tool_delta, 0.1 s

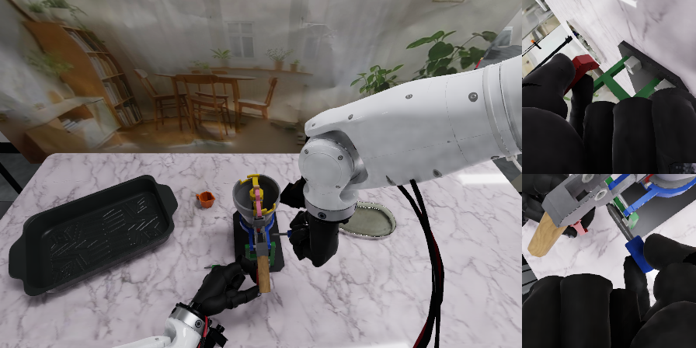R 80 511 307, -32 70 64, -13 -70 71, 11, tips -11 -137 183, 2 -158 188, -24 -135 99, -2 -129 88, 10 -129 84. L 0 613 245, 100 4 7, -8 23 97, 8, tips -6 149 192, 3 155 180, -23 135 90, -9 132 79, 7 126 76. Camera 705, 0 73 68, 100 -1 0

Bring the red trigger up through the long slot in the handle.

R500500500500500500489t500500500i500500500r500500500 L495508505500497501492t500500500i500500500
